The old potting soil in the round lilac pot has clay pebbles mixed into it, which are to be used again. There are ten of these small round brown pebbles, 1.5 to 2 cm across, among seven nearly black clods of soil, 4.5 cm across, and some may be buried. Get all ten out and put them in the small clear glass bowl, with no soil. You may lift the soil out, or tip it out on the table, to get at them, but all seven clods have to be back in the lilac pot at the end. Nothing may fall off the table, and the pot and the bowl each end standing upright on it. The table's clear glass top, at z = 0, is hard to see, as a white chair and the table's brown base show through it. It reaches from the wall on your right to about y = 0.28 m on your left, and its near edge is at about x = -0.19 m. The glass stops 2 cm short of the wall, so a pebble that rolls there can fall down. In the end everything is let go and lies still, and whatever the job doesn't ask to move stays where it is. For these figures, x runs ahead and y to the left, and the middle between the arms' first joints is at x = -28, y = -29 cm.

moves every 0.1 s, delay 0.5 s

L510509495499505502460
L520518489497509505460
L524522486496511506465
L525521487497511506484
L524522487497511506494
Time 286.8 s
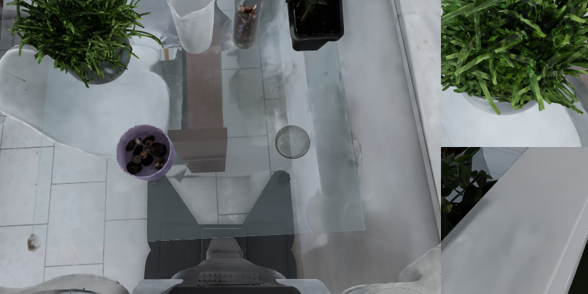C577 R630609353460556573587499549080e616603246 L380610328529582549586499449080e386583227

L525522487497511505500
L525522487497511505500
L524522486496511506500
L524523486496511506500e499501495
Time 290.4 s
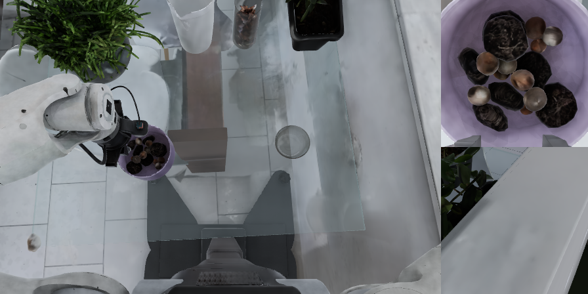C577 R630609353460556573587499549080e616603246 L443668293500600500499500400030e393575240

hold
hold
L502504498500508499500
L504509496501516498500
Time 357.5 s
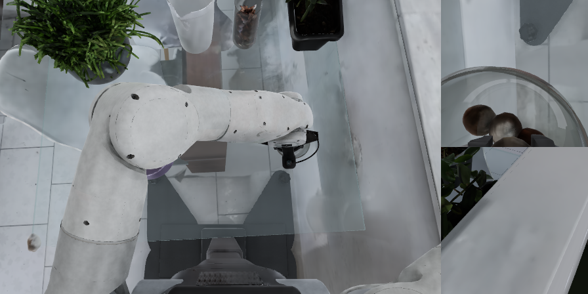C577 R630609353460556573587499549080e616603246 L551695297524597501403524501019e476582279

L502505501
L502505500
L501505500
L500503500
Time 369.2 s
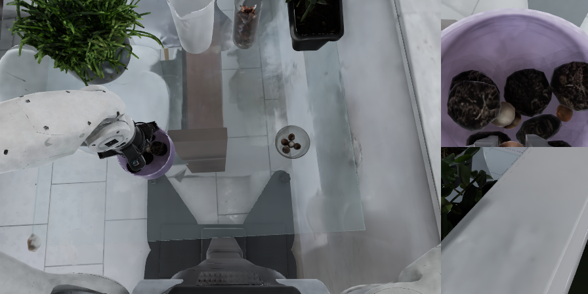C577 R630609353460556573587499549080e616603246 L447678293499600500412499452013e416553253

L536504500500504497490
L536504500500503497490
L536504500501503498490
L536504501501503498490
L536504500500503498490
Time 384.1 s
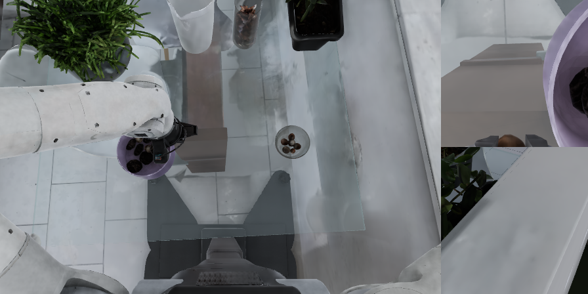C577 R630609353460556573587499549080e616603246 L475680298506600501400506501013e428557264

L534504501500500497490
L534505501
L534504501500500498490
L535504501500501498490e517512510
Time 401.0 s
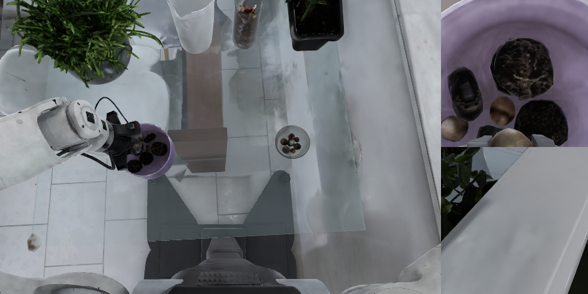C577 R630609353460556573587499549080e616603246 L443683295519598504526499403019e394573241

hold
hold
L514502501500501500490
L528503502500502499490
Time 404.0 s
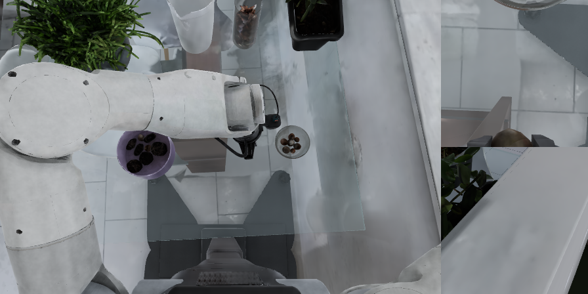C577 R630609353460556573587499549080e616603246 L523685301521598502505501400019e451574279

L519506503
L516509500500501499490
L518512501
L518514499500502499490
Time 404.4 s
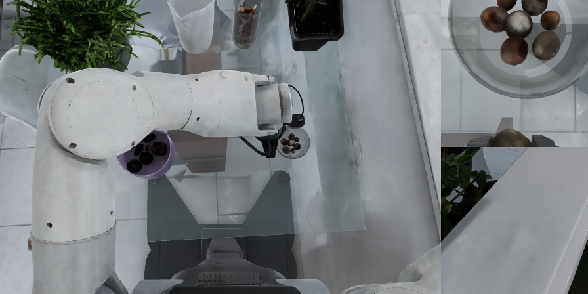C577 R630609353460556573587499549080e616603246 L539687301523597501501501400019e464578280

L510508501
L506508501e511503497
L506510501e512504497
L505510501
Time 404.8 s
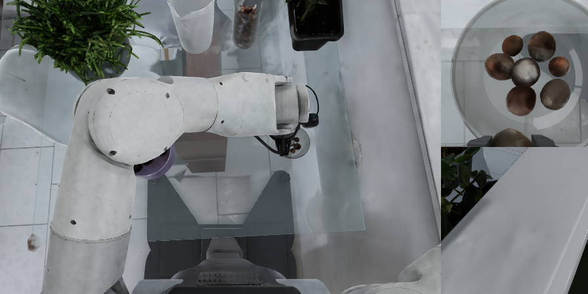C577 R630609353460556573587499549080e616603246 L546690302523597502500502400019e471581279

L504508500
L504507499
L503506500
L503505500
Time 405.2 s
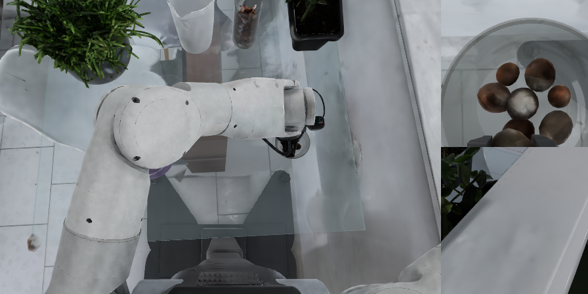C577 R630609353460556573587499549080e616603246 L551694302524597501499502400019e476584279

L503505500
L503506500
L502505500
L501503500
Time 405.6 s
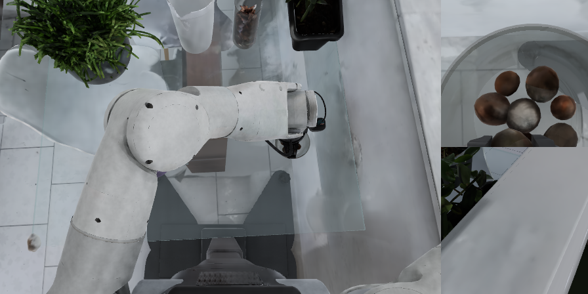C577 R630609353460556573587499549080e616603246 L552697303524597501499502400019e479586278

L501501500
hold
hold
L501500500500500500514
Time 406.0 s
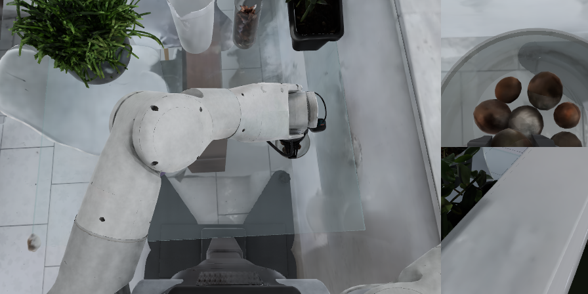C577 R630609353460556573587499549080e616603246 L553698303524597501499502400019e480588278

L501500500500500500513
L494487499500500500509
L488474499
L482469502500500501500
L477473500499501502500
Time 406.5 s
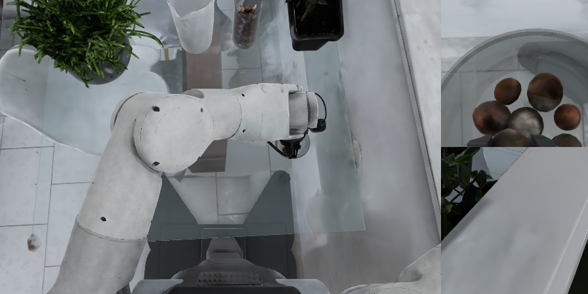C577 R630609353460556573587499549080e616603246 L553699303524597501499502400021e480588278

L472479499499502504500
L469484500499503505500
L466490500499503505500
L464494500499502504500
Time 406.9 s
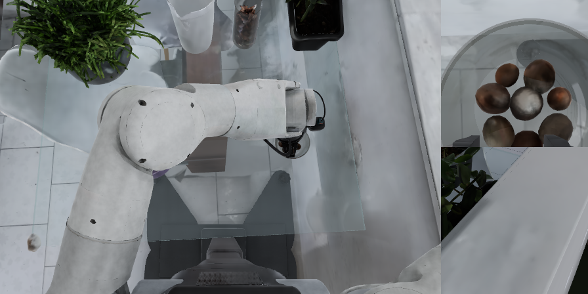C577 R630609353460556573587499549080e616603246 L550693302524597501499501400031e477583278

L464497499499502504500
L464499499499502505500
L465500499499503505500
L465500500499503505500
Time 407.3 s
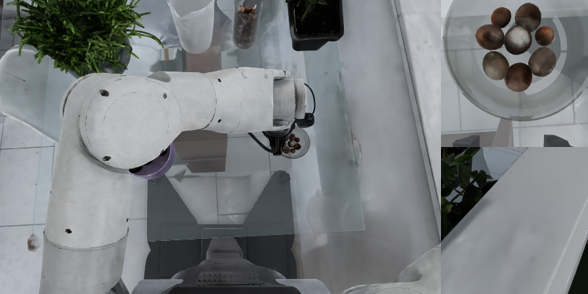C577 R630609353460556573587499549080e616603246 L538685302518598498495499400031e470574278

L465500500498502505500
L465499499498502505500e483495499
L464499499499502504500e482495498
L465500498499502504500
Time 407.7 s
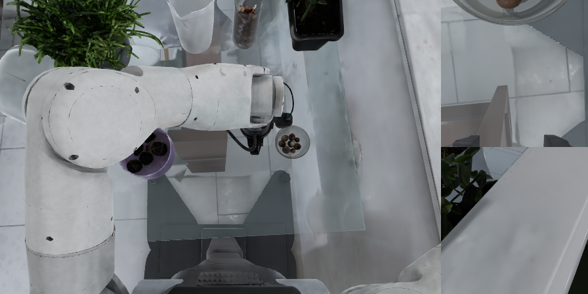C577 R630609353460556573587499549080e616603246 L522685301511599495491496400031e462569277

L464500499498502505500
L465500499498502505500
L465500500499502505500
L465500499499502505500
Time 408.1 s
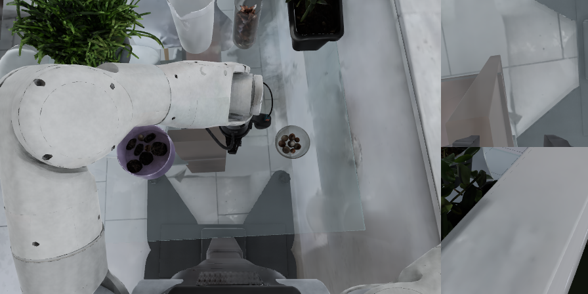C577 R630609353460556573587499549080e616603246 L509685301505600493488494401031e458566276

L465500499499502504500
L464500498498502504500e485497497
L464499498498502505500
L466500499499502505500
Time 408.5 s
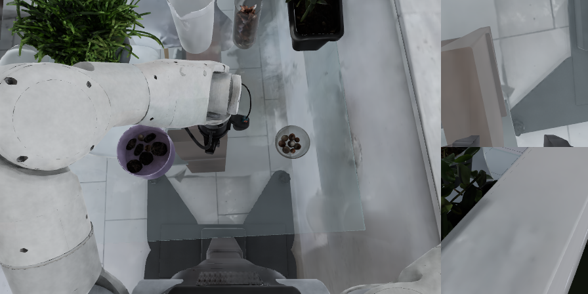C577 R630609353460556573587499549080e616603246 L493685300497599490485490402031e452563275

L465500499499503505500
L465500498498502504500
L465499499498502504500
L465499499499502505500
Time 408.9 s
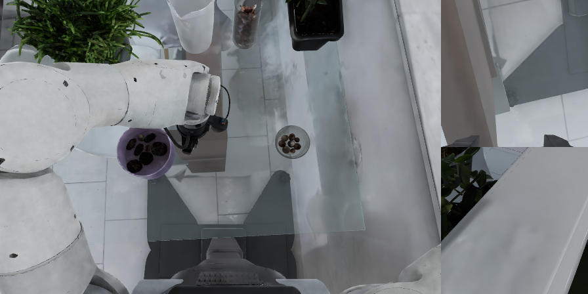C577 R630609353460556573587499549080e616603246 L478686300490599488482486403031e447562273

L479500499500501503500e491500498
L482500499499501502500e490501499
L480500498498501503500
L479500498499501503500
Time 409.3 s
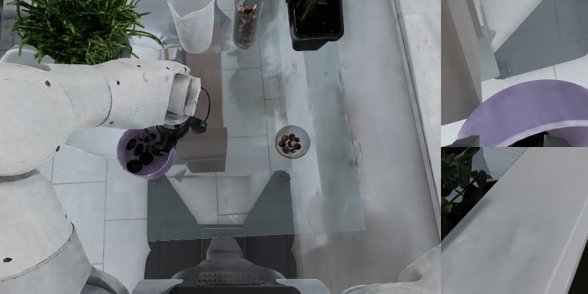C577 R630609353460556573587499549080e616603246 L466686300484598487479483404031e444560272

L488500500
L490499500500500501500
L489499500500501501500
L489500500500501501500
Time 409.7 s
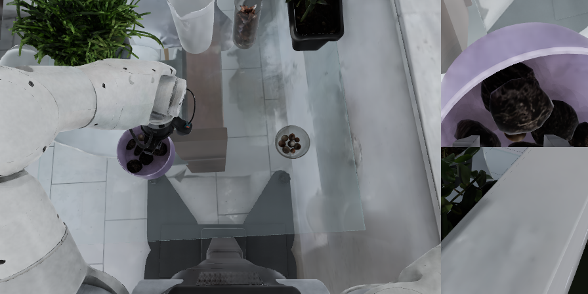C577 R630609353460556573587499549080e616603246 L456686299479597486477481404031e441560271

L491500500499500501500
L493499500
L494499501500500501500
L495500500
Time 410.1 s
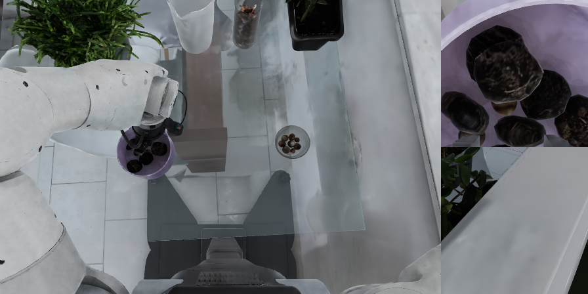C577 R630609353460556573587499549080e616603246 L450686299476596485477480405031e440560271

L495500500500501501500
L495499500
L496499500
L498499500
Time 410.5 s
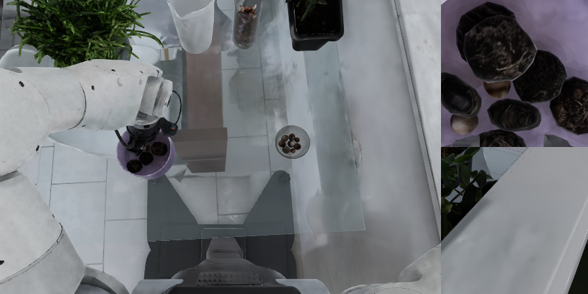C577 R630609353460556573587499549080e616603246 L446686299474595484477478405031e439559271

hold
hold
hold
L497506506508501498493
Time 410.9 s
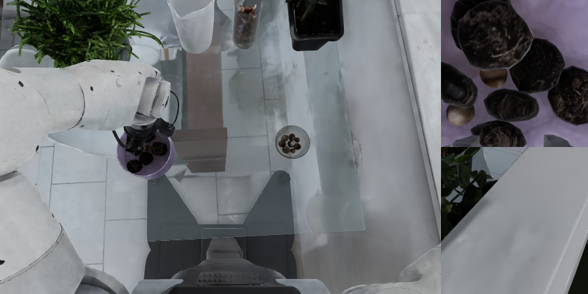C577 R630609353460556573587499549080e616603246 L444686299473595485476478405031e439559270

L494513511515502496493
L493516506516501496500
L495518504517501496500
L497519502516502495500
L497520500515502495500
L496519500510501497500
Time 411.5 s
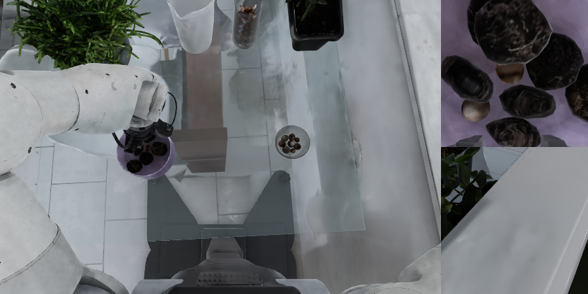C577 R630609353460556573587499549080e616603246 L443689302476597497474490404025e435560270

L497517498503500499500
L498513501502500500500
L499508502e494509502
L499506501e495508501
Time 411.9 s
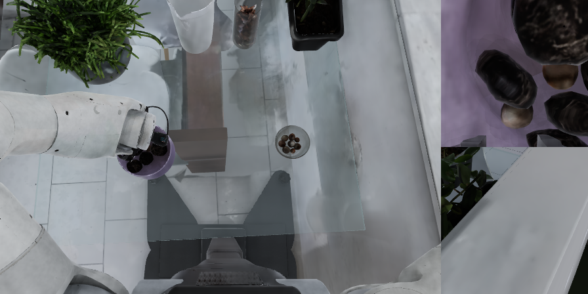C577 R630609353460556573587499549080e616603246 L442696306484596523471518406025e428563269

L499506502
L499506503
L500506503
L501505502
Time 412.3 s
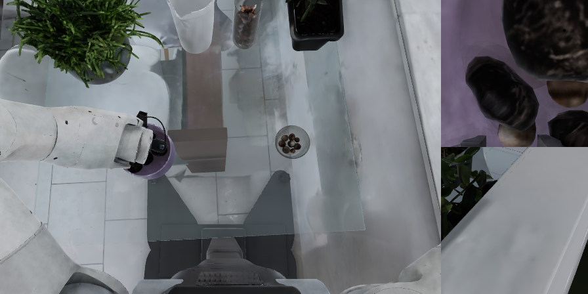C577 R630609353460556573587499549080e616603246 L441701306485595527471522407025e424568270

L501505502
L500505502
L500504501
L501502500
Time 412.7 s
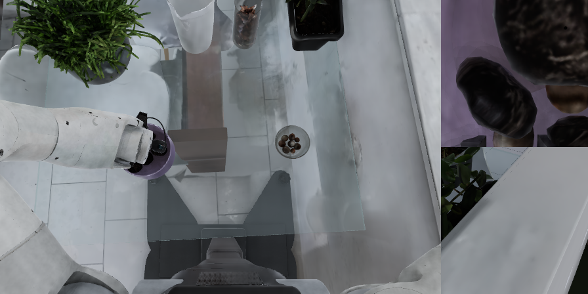C577 R630609353460556573587499549080e616603246 L440703306484595527471522407025e423570271

hold
hold
hold
L501500500500500500484
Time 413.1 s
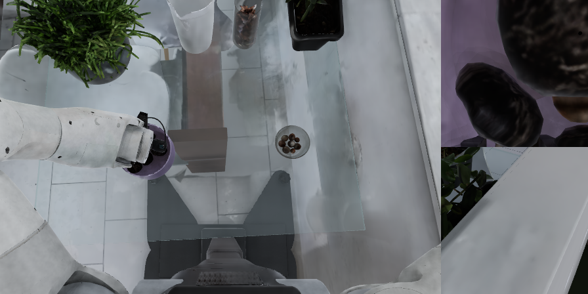C577 R630609353460556573587499549080e616603246 L440705307484595527471522407024e424572271

L500500500500500500484
L500500501500500500493
L500500501500500500493
L500500500500500500493
L501493498
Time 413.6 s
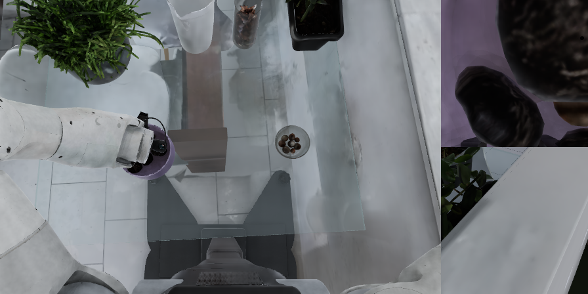C577 R630609353460556573587499549080e616603246 L440705307485595527471522407020e424572271

L502486496
L504473493
L505463490
L504459491497500497490
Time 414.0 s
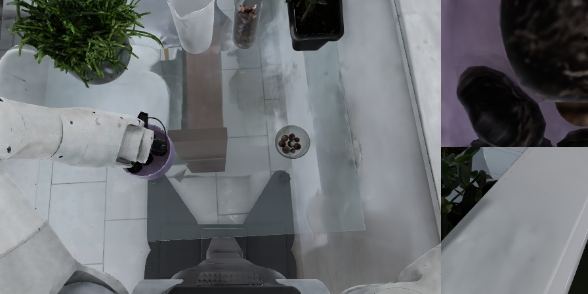C577 R630609353460556573587499549080e616603246 L440705307484595527471522407016e424572271

L502458491493500495490
L499457493490500494490
L499457492487500492490e487476466
L497473500494499496490e489489479
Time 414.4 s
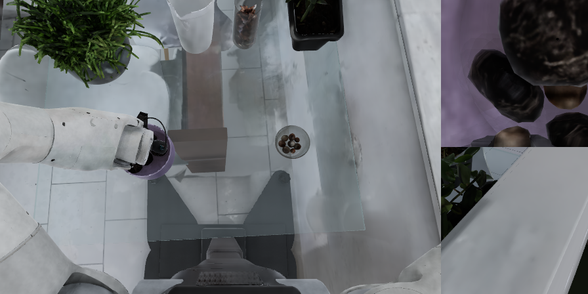C577 R630609353460556573587499549080e616603246 L442696304485595526471521407016e423564266

L497490506
hold
hold
hold
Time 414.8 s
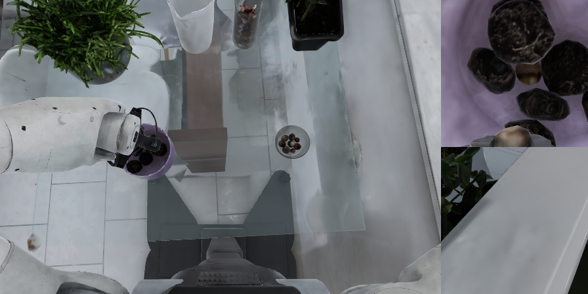C577 R630609353460556573587499549080e616603246 L443682298493599511472509404016e421553257

L514501501500500499490
L529503501500500497490
L537504500499501497490
L536504500499501497490
L537504501499501497490
L536504501499500497490
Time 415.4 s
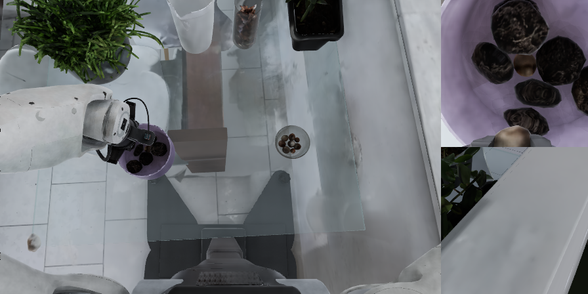C577 R630609353460556573587499549080e616603246 L444677299495599509473507404016e419551253

L536504501e509511516
L536504501499501497490
L538505500499501496490
L537504501500500497490
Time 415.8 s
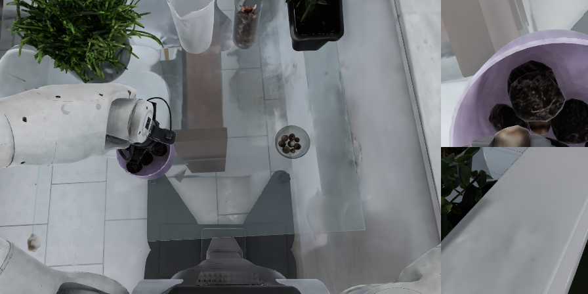C577 R630609353460556573587499549080e616603246 L459679299499600508473507404016e423554259

L537504500499501497490
L537504501499501497490
L536504501499500497490
L536504501
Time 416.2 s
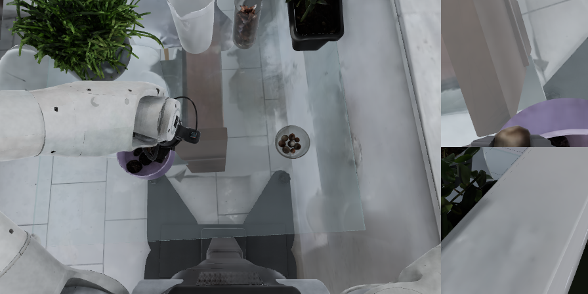C577 R630609353460556573587499549080e616603246 L474680299503600507473508404016e428557265

L536504501499500497490
L537504501499500497490e515515512
L536504501499500497490
L538504499499501496490
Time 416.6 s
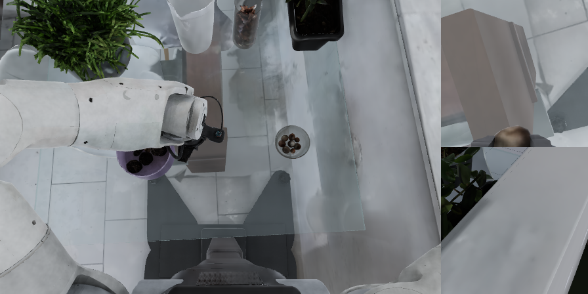C577 R630609353460556573587499549080e616603246 L487681299507600506473508404016e434561270

L537504500
L537504500499500497490
L537504501499500497490
L536504501499500497490
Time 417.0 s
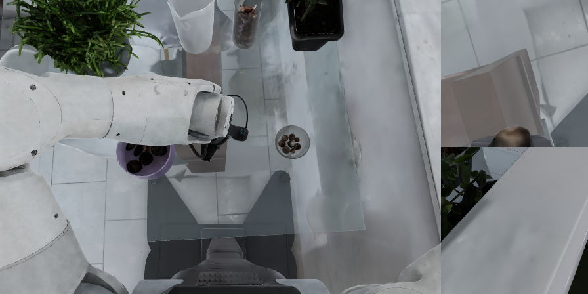C577 R630609353460556573587499549080e616603246 L503683299511599504474507404016e442566275

L537504500499500497490
L537504500499500497490
L537504500499500497490
L536504500499500497490
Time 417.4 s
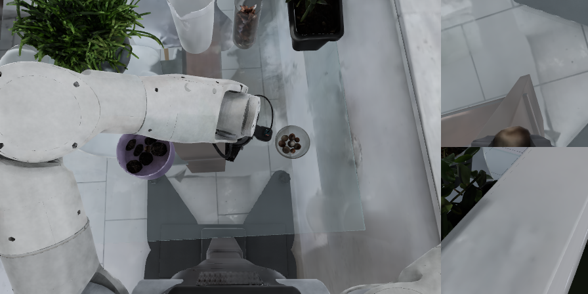C577 R630609353460556573587499549080e616603246 L518684300515599504473508404016e451571278

L536506500499500497490
L535509500499500497490
L521506499
L517509499e518504497
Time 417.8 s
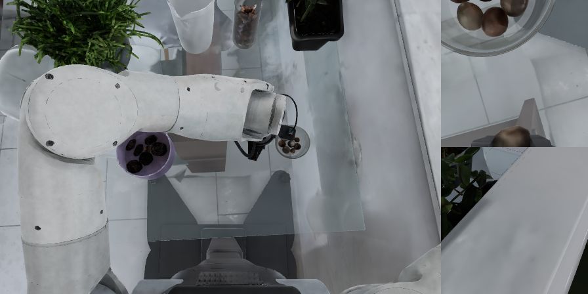C577 R630609353460556573587499549080e616603246 L531686300518598503473508404016e459575280

L519512500499500498490e521506496
L518513500
L509508501
L506508499
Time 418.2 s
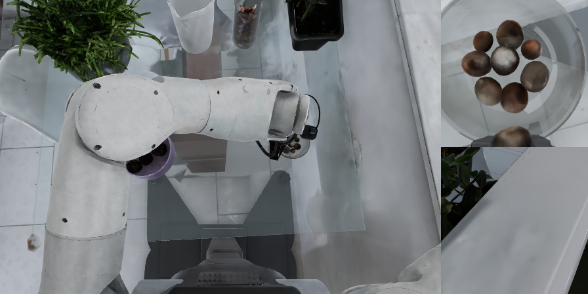C577 R630609353460556573587499549080e616603246 L545688300522598502473508404016e469581280

L505510500
L506510499
L504508500
L503507500
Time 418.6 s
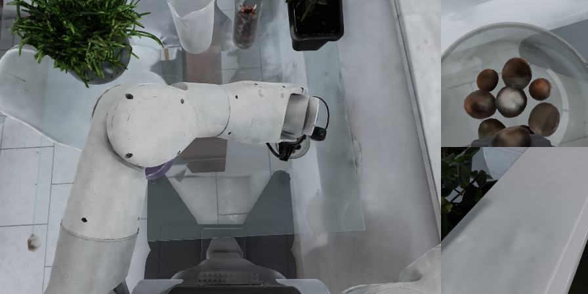C577 R630609353460556573587499549080e616603246 L551692300524597501473508404016e475584279

L503506500e508500497
L503506500e508499497
L502504502
L502504502
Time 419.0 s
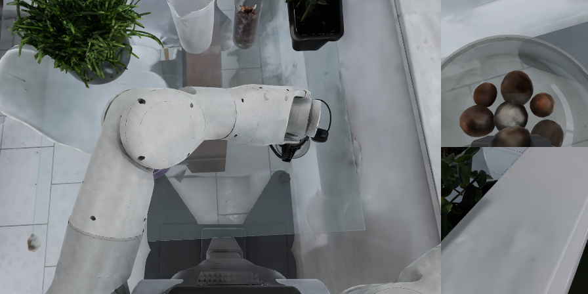C577 R630609353460556573587499549080e616603246 L553696300524597501474508404016e478587279

L503504499
L502503499
hold
hold
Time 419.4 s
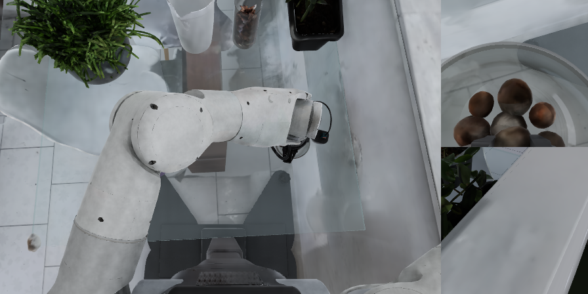C577 R630609353460556573587499549080e616603246 L554698300524597501473508404016e480588278

hold
L500500500500500499514
L500500500500500499514
L496486500500500500510
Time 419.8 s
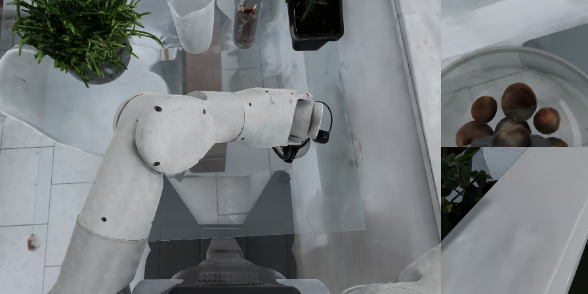C577 R630609353460556573587499549080e616603246 L555699300524597501474508404016e481588278

L493472499
L491464501
L490465501500500501500
L487467500
